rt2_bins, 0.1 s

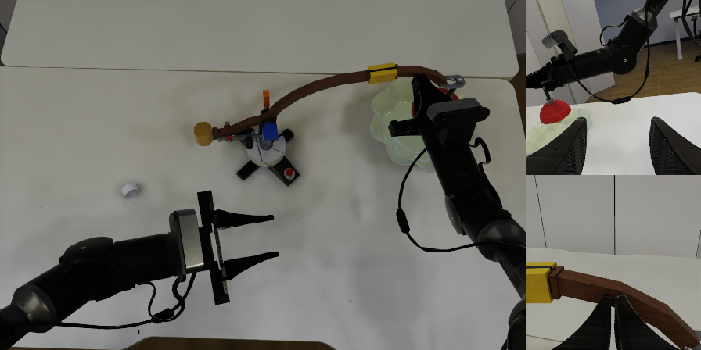R 538 -234 246, 96 30 -2, 30 -96 -1, 0. L 255 -8 282, 29 -96 -8, -94 -26 -24, 40. Camera 106 -16 863, 38 3 -93, 9 -100 0

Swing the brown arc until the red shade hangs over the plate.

0 128 128 128 128 128 128 255 128 128 128 128 128 128 153
